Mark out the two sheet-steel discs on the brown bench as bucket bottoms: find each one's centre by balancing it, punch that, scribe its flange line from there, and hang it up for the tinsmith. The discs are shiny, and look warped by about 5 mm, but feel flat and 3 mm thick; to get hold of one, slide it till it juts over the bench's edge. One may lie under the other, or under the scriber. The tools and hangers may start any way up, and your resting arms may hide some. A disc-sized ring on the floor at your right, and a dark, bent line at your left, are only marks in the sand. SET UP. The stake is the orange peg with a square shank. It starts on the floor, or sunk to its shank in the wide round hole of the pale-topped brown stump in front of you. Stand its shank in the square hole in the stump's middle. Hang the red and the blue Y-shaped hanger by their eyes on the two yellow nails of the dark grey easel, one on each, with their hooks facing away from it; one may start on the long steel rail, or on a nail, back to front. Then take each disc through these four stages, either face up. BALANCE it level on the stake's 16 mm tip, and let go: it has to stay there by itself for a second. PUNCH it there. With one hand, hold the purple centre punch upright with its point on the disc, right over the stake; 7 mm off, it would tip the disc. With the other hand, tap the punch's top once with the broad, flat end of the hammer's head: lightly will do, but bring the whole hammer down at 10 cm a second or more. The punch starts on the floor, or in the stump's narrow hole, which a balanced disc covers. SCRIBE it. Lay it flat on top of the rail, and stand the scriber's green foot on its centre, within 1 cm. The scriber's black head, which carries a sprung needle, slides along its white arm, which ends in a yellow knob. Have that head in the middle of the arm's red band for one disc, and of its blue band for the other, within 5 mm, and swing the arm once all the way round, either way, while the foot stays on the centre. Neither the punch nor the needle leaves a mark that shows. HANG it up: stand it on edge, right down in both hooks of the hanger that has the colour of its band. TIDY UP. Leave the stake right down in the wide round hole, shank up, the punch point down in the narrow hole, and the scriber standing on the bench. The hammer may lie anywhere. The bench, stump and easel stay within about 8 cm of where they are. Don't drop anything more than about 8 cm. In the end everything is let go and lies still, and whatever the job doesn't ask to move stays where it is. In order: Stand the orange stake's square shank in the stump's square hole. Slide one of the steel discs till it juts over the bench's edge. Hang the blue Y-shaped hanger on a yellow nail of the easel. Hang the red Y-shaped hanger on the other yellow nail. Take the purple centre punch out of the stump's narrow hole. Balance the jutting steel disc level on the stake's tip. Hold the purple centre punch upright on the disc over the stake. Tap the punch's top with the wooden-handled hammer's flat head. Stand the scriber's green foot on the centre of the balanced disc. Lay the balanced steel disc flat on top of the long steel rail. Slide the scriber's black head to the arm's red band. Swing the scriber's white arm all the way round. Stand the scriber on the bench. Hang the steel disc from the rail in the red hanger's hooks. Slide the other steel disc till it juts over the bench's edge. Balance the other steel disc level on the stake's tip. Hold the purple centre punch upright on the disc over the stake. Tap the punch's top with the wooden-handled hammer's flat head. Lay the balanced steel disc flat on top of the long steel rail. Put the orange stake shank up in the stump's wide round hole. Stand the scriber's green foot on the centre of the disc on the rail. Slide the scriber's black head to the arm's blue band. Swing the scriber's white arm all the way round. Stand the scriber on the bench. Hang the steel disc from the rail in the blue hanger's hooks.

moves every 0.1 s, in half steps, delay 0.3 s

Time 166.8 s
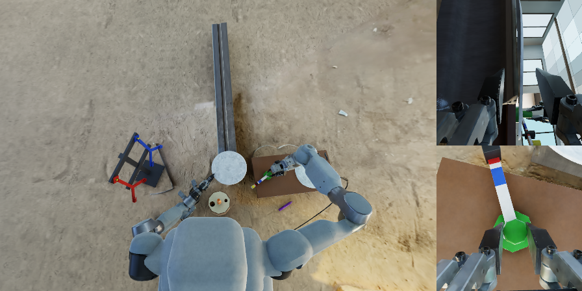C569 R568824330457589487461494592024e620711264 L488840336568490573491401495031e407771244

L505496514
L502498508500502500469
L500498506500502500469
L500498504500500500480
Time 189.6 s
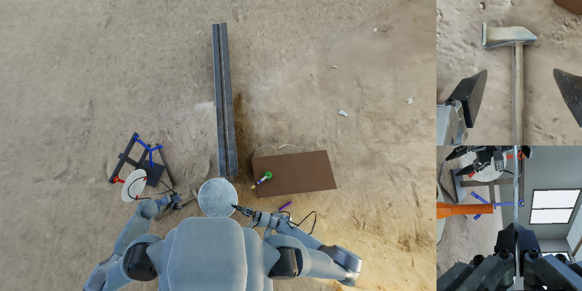C569 R510809283407500538500400500003e615735217 L438852296547584527550500413065e379747198

hold
R498496498
R498496500
R498496500
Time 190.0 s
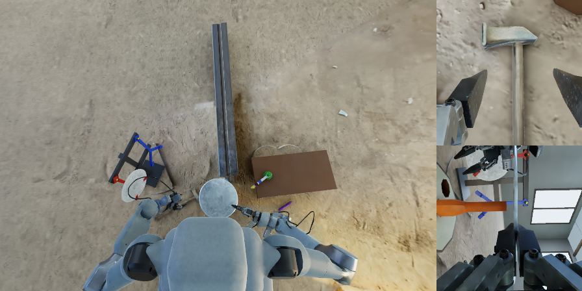C569 R511813284408501538499400500003e614738217 L438852296547584527550500413065e379747198

hold
hold
hold
hold
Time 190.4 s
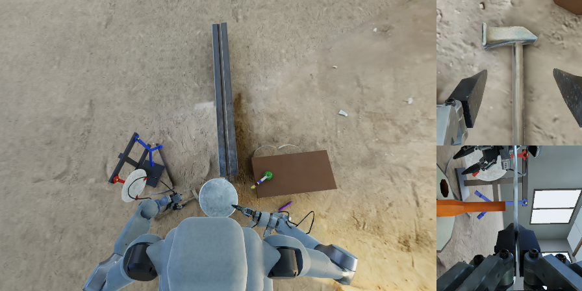C569 R511812284407500538500400499003e613738217 L438852296547584527550500413065e379747198

R502502494
R503504490
R503506492
R503506490
R503506488
R503506490
R502508494
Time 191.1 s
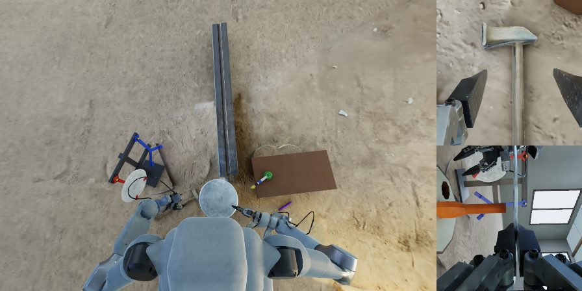C569 R511813282407499538500400499003e613738217 L438852296547584527550500413065e379747198

R500508498
R500508498
R502508500
R502508500
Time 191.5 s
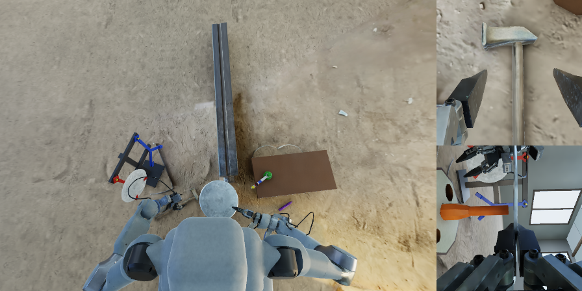C569 R511814281407500538500400500003e613739216 L438852296547584527550500413065e379747198

R500508500
R500510500
R500512500
R502514500
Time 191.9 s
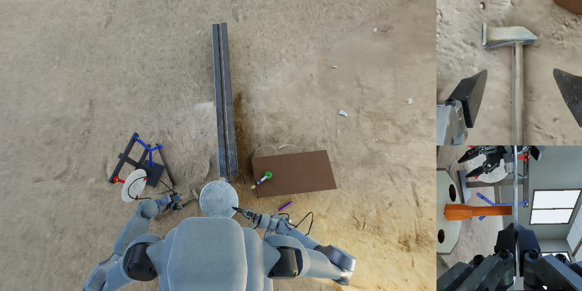C569 R511815281407499538501400499003e612740216 L438852296547584527550500413065e379747198

R500500500500500500498
R500500500
hold
hold
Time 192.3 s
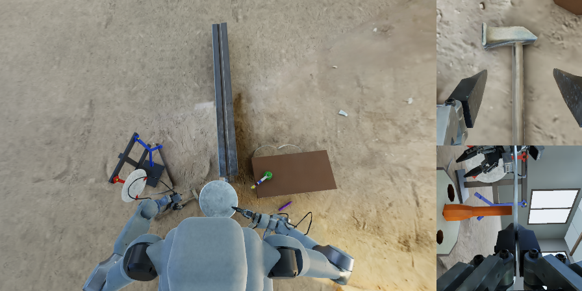C569 R511815281408498538502400499003e612741217 L438852296547584527550500413065e379747198

hold
R500502500500500500528
R500502500500500500528
R500502500500500500522
R502502500500500500507
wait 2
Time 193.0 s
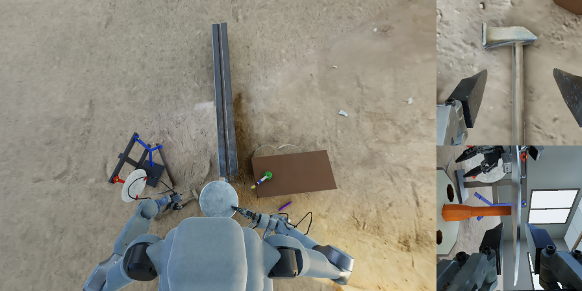C569 R511815281407498538502400499028e611741217 L438852296547584527550500413065e379747198

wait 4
R512502493
R523502489
R553508481498502496500
R574512473496504492500
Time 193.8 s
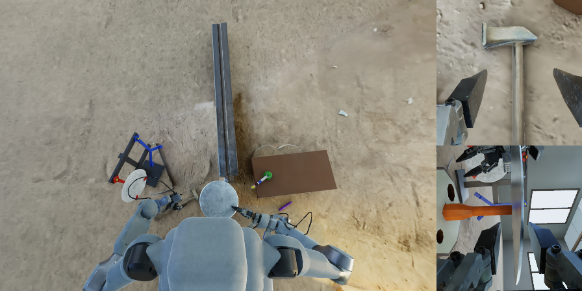C569 R512815281407497538502400498029e612740217 L438852296547584527550500413065e379747198

R583526483487510481506
R580536495480516469506
R572536500478518463505
R566534502476520463500
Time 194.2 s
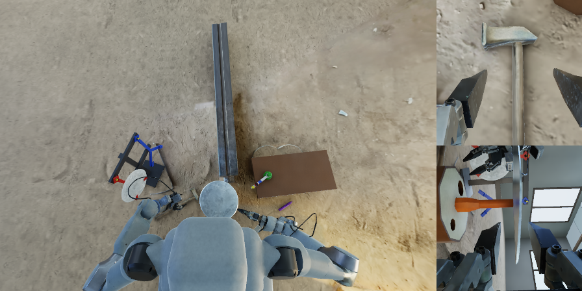C569 R525818278409505541496400503031e616733216 L438852296547584527550500413065e379747198

R564534502474520464500
R564534502474520462500
R564534502474520462500
R560534502474520464500
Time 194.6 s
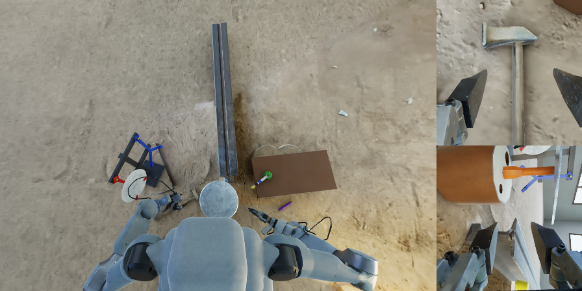C569 R541827279422537550470407523035e624717217 L438852296547584527550500413065e379747198

R560534502476520463500
R562534504476520461500
R562534504474520462500
R561532508474520464500
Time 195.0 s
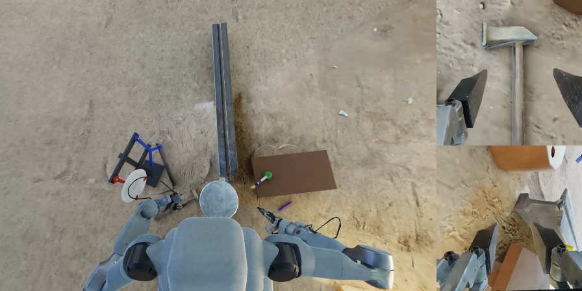C569 R556836281445566551451425545035e628705221 L438852296547584527550500413065e379747198

R561532512476520463500
R563532514478520463500
R561532514478520463500
R561532516478520463500
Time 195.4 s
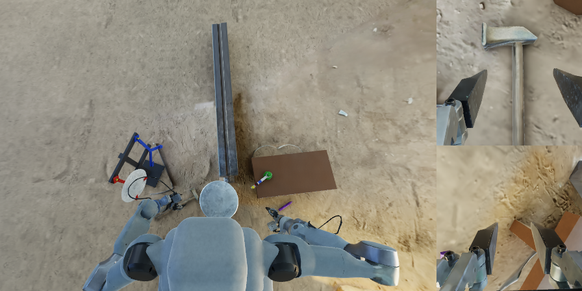C569 R571845281475588541441452565035e628703223 L438852296547584527550500413065e379747198

R557530520480520465500
R559530520482520467500
R553528517484516471500e473578492
R545524511487514477500e472570496
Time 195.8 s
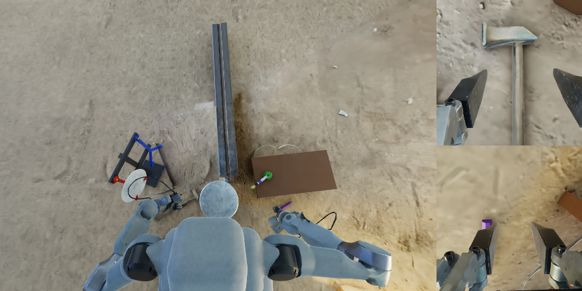C569 R584852282505596526442481580035e626712221 L438852296547584527550500413065e379747198

R529516508491510485500
R521508509495508490500
R510504503498504496500
R506502500
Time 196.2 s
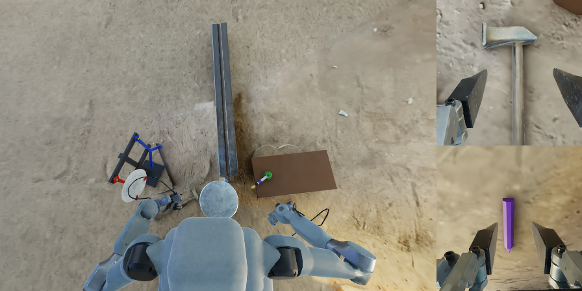C569 R593857283524596515448499586035e621725220 L438852296547584527550500413065e379747198

hold
hold
hold
R502504500500500498494
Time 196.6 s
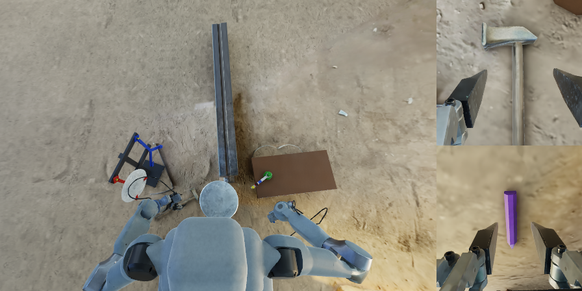C569 R594858284526596514450501586035e620727221 L438852296547584527550500413065e379747198

R504510502500500498494
R502510500
R504510502
R504512502
R504512502
R504512502
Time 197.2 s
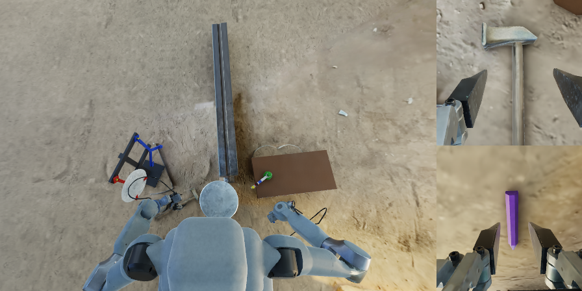C569 R595859284527595514450501586030e620729221 L438852296547584527550500413065e379747198

R504512504
R504510502
R504510502
R502512502
